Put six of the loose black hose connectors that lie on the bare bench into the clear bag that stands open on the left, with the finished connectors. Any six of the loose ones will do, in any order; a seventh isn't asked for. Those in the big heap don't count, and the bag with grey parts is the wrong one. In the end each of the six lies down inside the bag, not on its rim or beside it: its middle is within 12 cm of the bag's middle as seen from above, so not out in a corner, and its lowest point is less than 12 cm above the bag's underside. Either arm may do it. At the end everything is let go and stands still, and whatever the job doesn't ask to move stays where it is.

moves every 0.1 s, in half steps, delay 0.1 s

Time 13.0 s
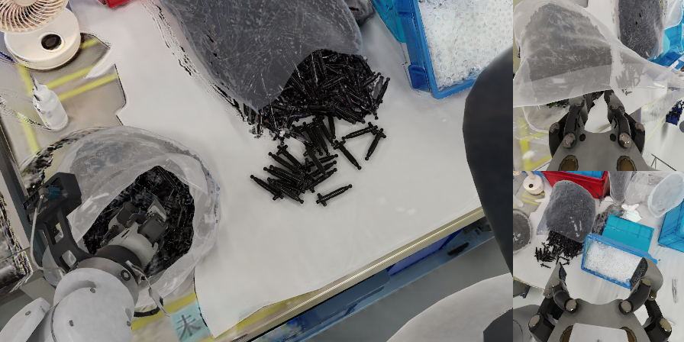C565 R575649394443562554569500572121e661660326 L466688324515563576572440535016e434618207

L506444440474500505500
L511434438469502509500
L525424452471506514500
L533426464472510517500
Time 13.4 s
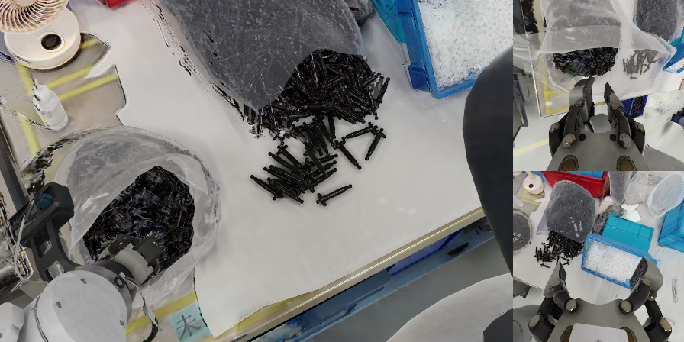C565 R575649394443562554569500572121e661660326 L467679311512580559574453548016e437623198

L550434476472518521500
L559440493475522525500
L559454508480524524500
L560466517485526522500e554372581
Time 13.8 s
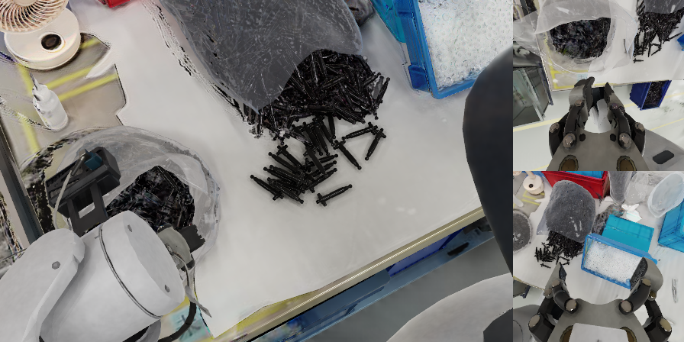C565 R575649394443562554569500572121e661660326 L477668306507590542583471547016e438603208

L562480524486530520500e565386581
L555486530488532521500
L554498532487534516500
L552508531488536515500
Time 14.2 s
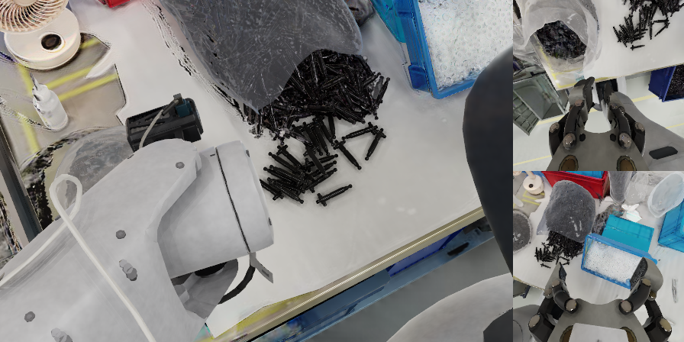C565 R575649394443562554569500572121e661660326 L491663311502595530596490527016e450580227

L546516531489538513500e552464576
L543520532489538511500e549474573
L537524532491536512500
L537526532492536510500
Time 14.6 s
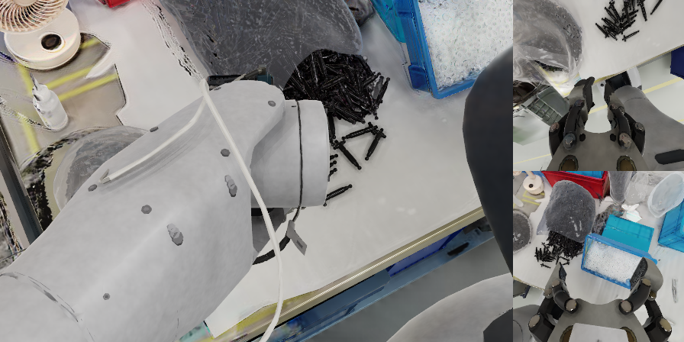C565 R575649394443562554569500572121e661660326 L501666317501597523600499500016e460573242

L536530529491538507500
L533532530492538505500
L532534529492538505500
L532536528493538506500
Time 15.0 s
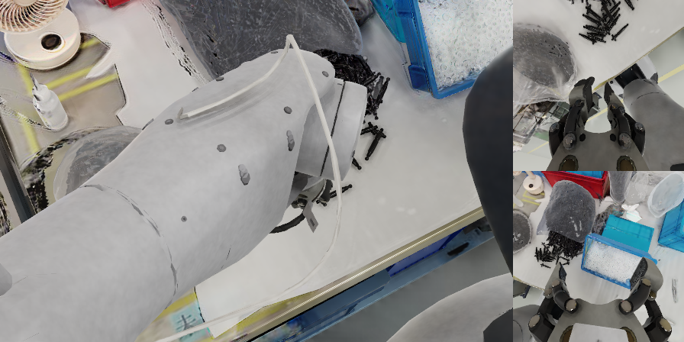C565 R575649394443562554569500572121e661660326 L509672324502599517596503472016e467574255

L532538528494538504500
L532538528492538503500
L533542532495538502500
L533544532495538502500
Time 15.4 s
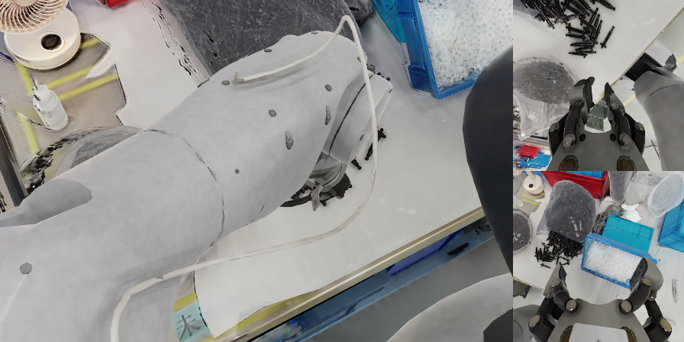C565 R575649394443562554569500572121e661660326 L516680329503599512584504445016e472578267

L535546531495538502500
L535548533495538502500
L535554531496536500500e522550554
L532552529496532499500e520550548
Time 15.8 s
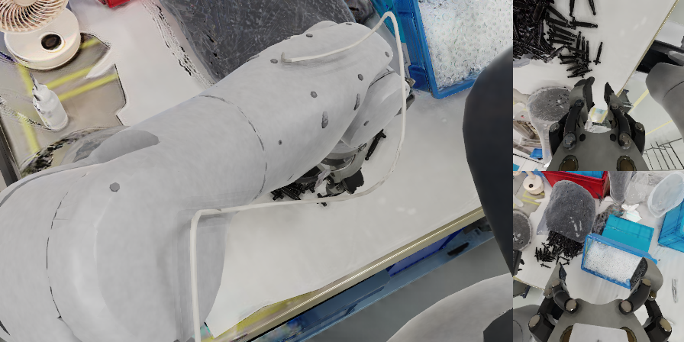C565 R575649394443562554569500572121e661660326 L523689336505600507565502424016e478585277

L521534517496520499500
L514530514500512500500
L511532515500512500500
L511534511497512501500
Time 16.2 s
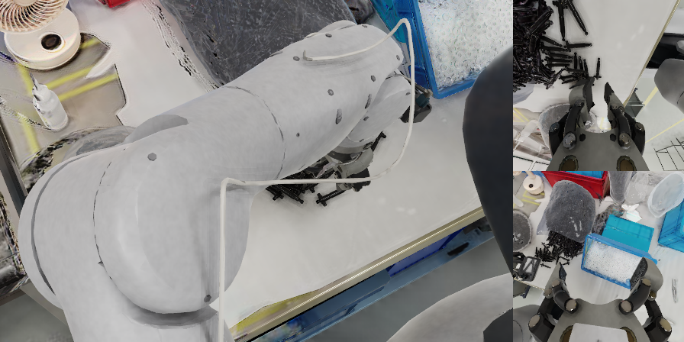C565 R575649394443562554569500572121e661660326 L527696339506600505554501416016e481592283

L507522509499508502500
L504518506
L500518504500504500500
L499518502
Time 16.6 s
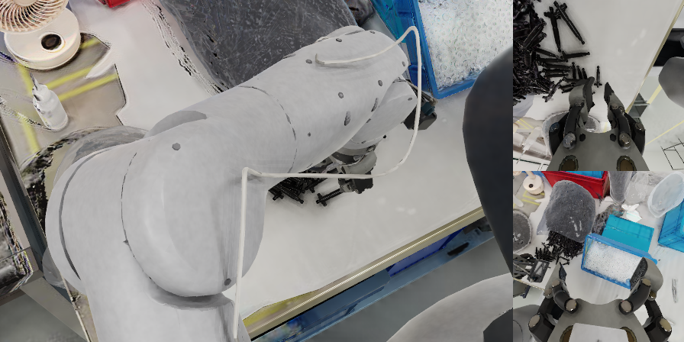C565 R575649394443562554569500572121e661660326 L529701341506600504548500412016e483596287

L501516503
L500514504
L499514504500502500500
L499514504e493516506
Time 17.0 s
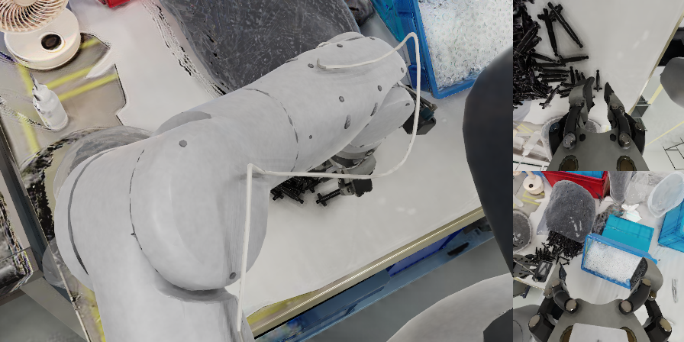C565 R575649394443562554569500572121e661660326 L530704341507600503547500412016e484598288

L499508502
hold
L497498503
L497498503
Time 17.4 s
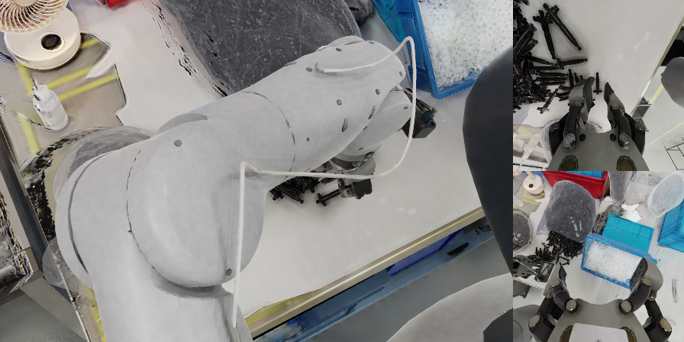C565 R575649394443562554569500572121e661660326 L530706341507600503546499411016e483599289

L497500503
hold
hold
hold
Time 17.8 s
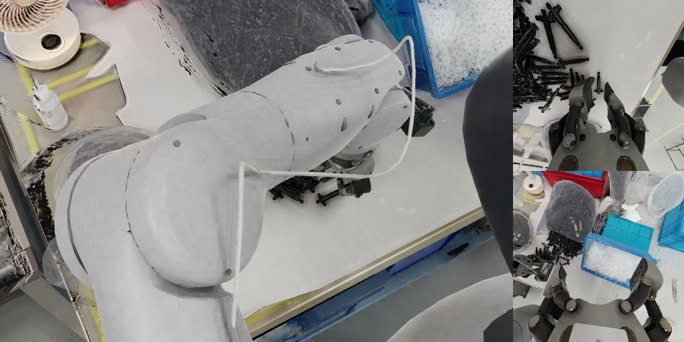C565 R575649394443562554569500572121e661660326 L530706341507600503546500411016e483600289

hold
L500508500500502500500
L501516503500504500500
L504520501
L504522500500504500500
L503522499
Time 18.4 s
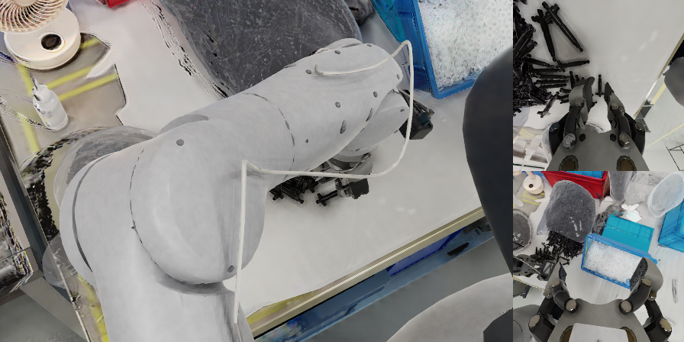C565 R575649394443562554569500572121e661660326 L530708342507600503545500411016e483601289

L503522497
L503514499
L503506499e492514503
L502502501500500500484e490512503
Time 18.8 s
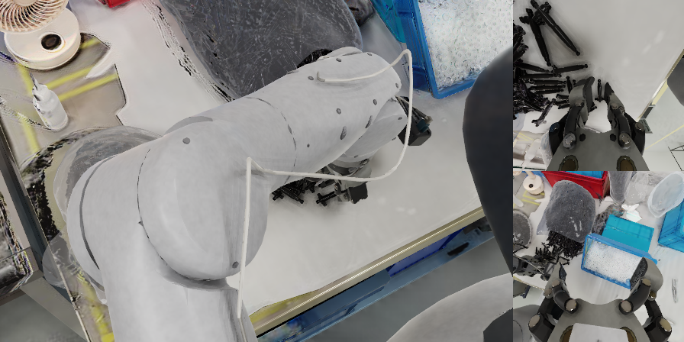C565 R575649394443562554569500572121e661660326 L530712342507600503544500410016e484603290

L503502497498500499484
L501502496500500500493
L501502496500500500495
L501502496498500499495
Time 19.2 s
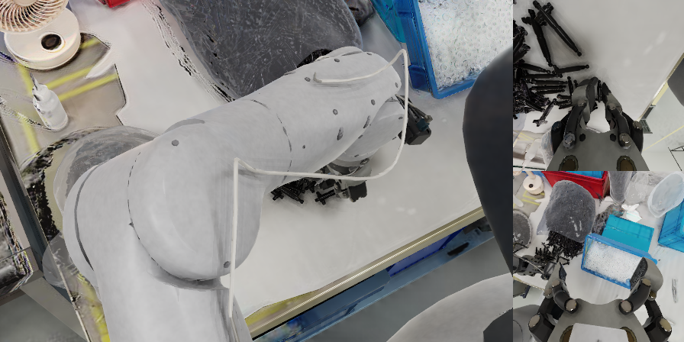C565 R575649394443562554569500572121e661660326 L530712342506600504544500410006e483604291

L501502496498500499495
L500476496
L498450493500498500495
L487416489502488501495
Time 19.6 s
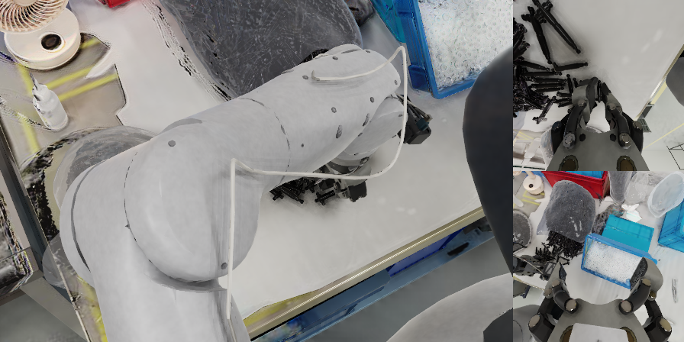C565 R575649394443562554569500572121e661660326 L530709342507600503545500411006e482602289

L475396477502478501495
L466402472504470501495
L462418466506464502495
L477456476502480501495
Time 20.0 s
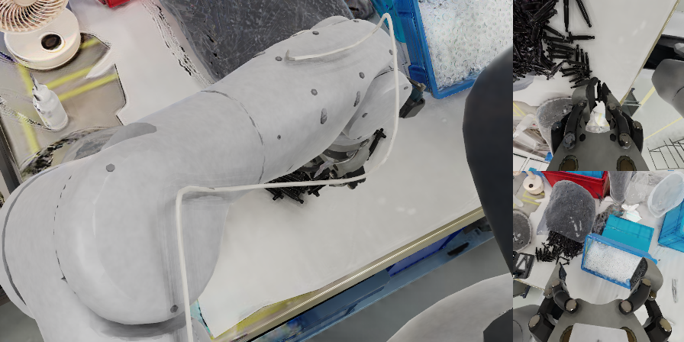C565 R575649394443562554569500572121e661660326 L524691337505600506561502421006e476591281

L495484492e487496490
L503500497
L503502497
hold
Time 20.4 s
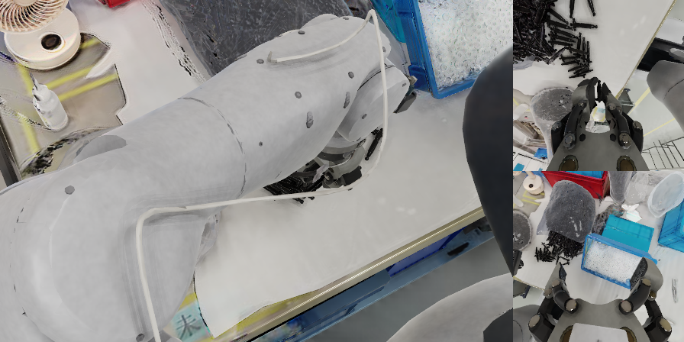C565 R575649394443562554569500572121e661660326 L522687335505600506565502424006e473588277

hold
L486480486502484501495
L471460474504468500495
L468452472504464500495
L472456472504464500495
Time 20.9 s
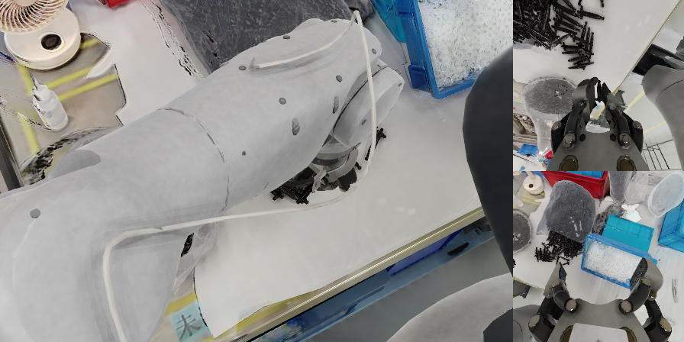C565 R575649394443562554569500572121e661660326 L518682332503600509576503435006e470585273

L474462473504464500495
L473464475505464498495
L473466475505464498495
L475466475507464498495
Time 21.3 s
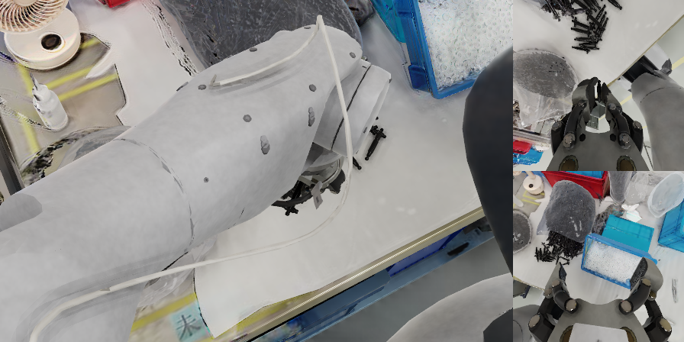C565 R575649394443562554569500572121e661660326 L512675327501599513591504459006e465580263

L475470475507464498495
L475472475506464496495
L473474477506464496495
L473474477508464497495
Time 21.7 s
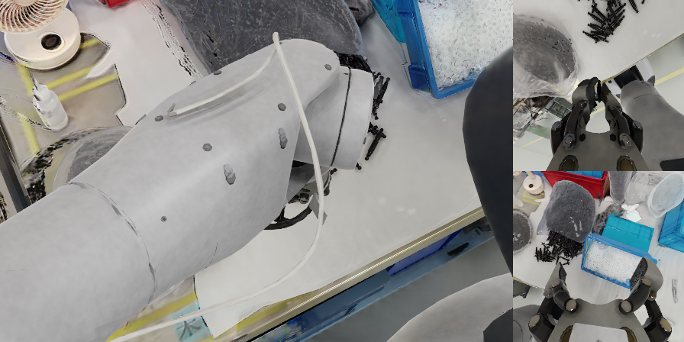C565 R575649394443562554569500572121e661660326 L506669323499599517599504486006e461578254

L471476474508464495495
L470478473507464494495
L466482472507464494495
L463486473509464493495
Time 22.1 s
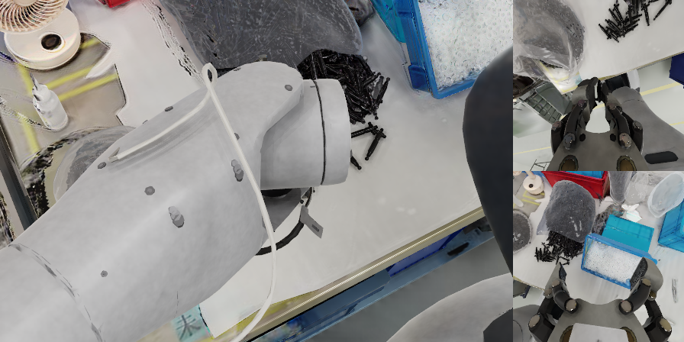C565 R575649394443562554569500572121e661660326 L500664318497598522599500514006e455578244

L458490469510464491495e481500433
L455494467508466490495e486500426
L444502468510464491495
L441510469511464489495
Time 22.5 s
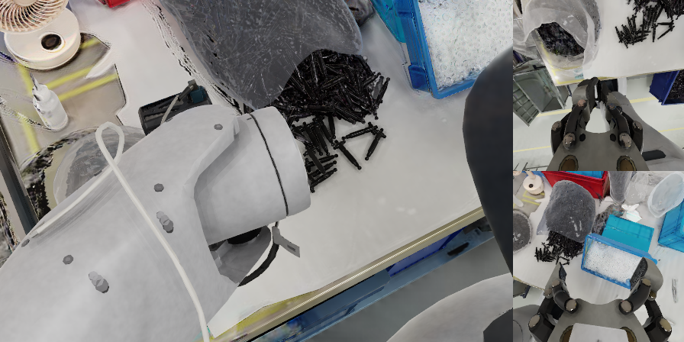C565 R575649394443562554569500572121e661660326 L491662312496596527592493539006e450580231

L442520471511470487495e471538425
L444526478512474485495e478538423
L443534482514476486495
L446540490515478484495
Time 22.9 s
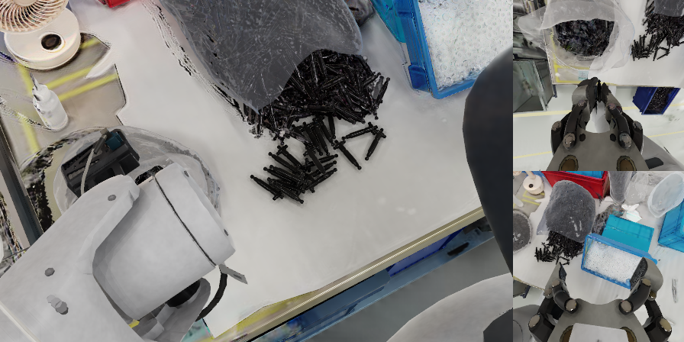C565 R575649394443562554569500572121e661660326 L480665307497594534581482555006e444587218

L453546499519484484495e478568440
L458548509523488485495e486568443
L466552521527492487495
L476552534530496488495
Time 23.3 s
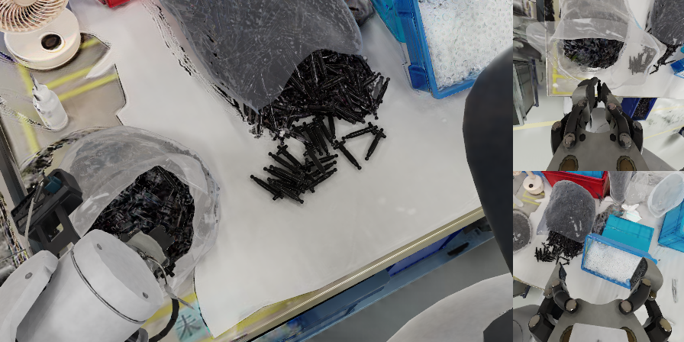C565 R575649394443562554569500572121e661660326 L468675309502586550571464560006e439604205

L487552540531500491495
L495548545531502493495
L496544550527502496495e490488537
L498542549523504500495
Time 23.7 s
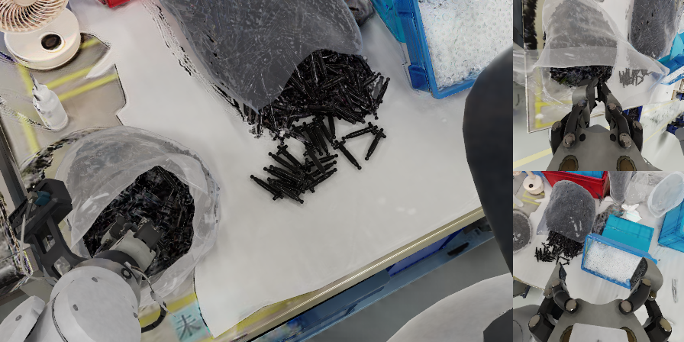C565 R575649394443562554569500572121e661660326 L465683319507571570569446547006e436614203

L500530528513504501495
L502526522508504501495
L501516535512502502495
L503518531509502504495
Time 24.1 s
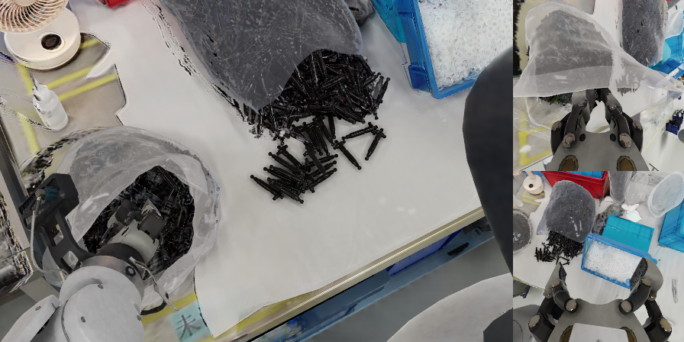C565 R575649394443562554569500572121e661660326 L465687326509562578570441539006e435611211

L503514520508504501495
L502510518506504502495
L500508517506500502495
L502506516506502502495
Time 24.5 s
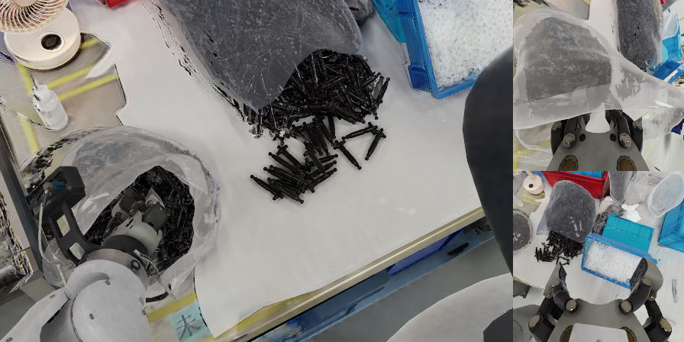C565 R575649394443562554569500572121e661660326 L466690332509557582572439534006e434610219

L503508514504502501495
L501504515504500501495
L503504514504502501495
L501504513504502501495
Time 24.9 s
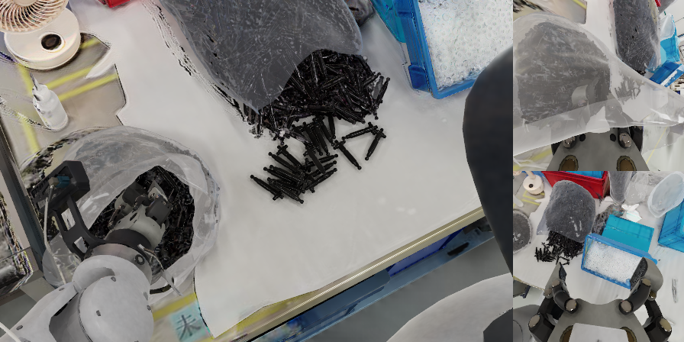C565 R575649394443562554569500572121e661660326 L466691335509554583573439531006e433610223

L501502509
L499502502502500501514
L498502499500500500512
L498502499500500500508
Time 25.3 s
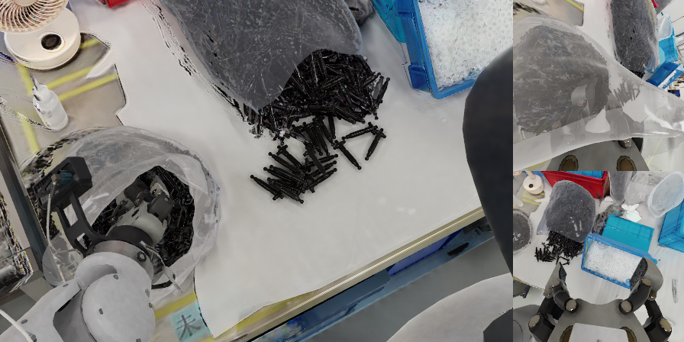C565 R575649394443562554569500572121e661660326 L466691336510553584574439530012e433610225

hold
hold
hold
hold
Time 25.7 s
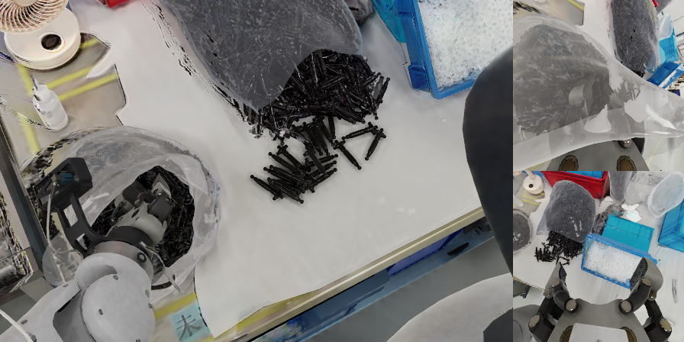C565 R575649394443562554569500572121e661660326 L466692336510553584574439530016e433610224

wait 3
L499492476493498497500
L497482454486496492500
L501470442482494491500
L499466442479494492500
L505458444477496493500
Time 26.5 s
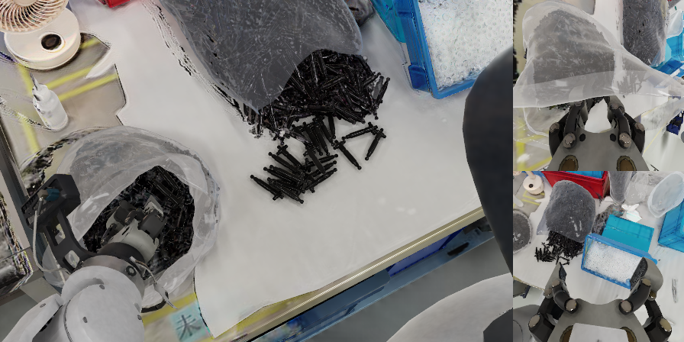C565 R575649394443562554569500572121e661660326 L465689326509563577570441540016e434612212

L504456446477494493500
L512446447474494496500e510550446
L519440445470496499500e507512477
L532430457470500506500
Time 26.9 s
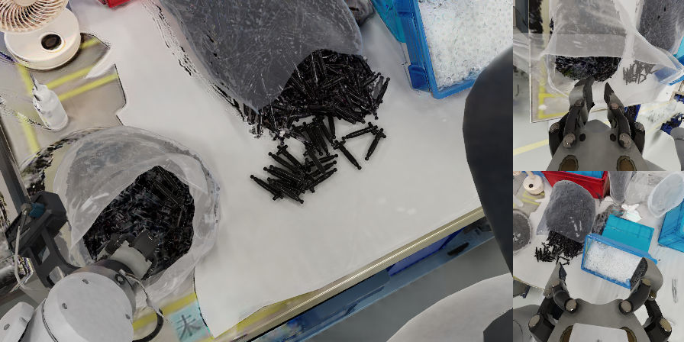C565 R575649394443562554569500572121e661660326 L465682312508579561565449556016e437617200

L536432462468500511500
L559432480467506519500
L584430498470512523500e571320598
L578450515481514522500e584348593
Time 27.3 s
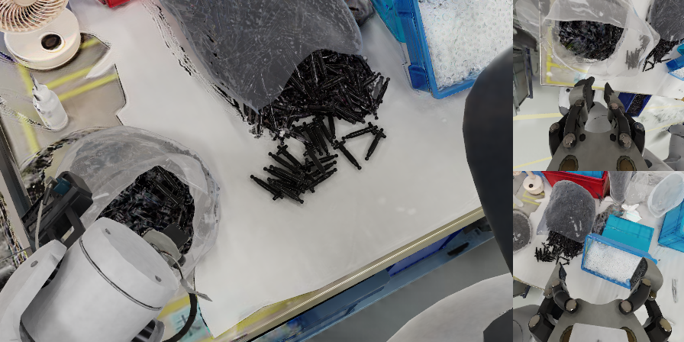C565 R575649394443562554569500572121e661660326 L474671306504590543567465566016e440599206

L562468524488514519500
L558482529490512515500
L560490534492512514500e586428572
L558502538493510512500e593436570
